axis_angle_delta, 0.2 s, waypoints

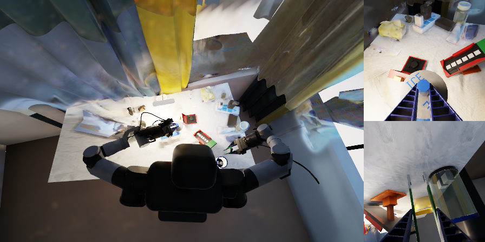R 213 -326 93, -28 62 -73, -96 -19 21, 38. L 361 52 183, 42 -76 -50, -87 -49 1, 18. Camera 42 21 1297, 30 0 -95, 3 -100 1

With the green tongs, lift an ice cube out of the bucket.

right position: 0.1 -0.1 -0.7; rotation: -0.20 -0.84 -0.51 0.1; gripper: 3.4
left position: 0.0 -0.1 0.0; gripper: 0.0
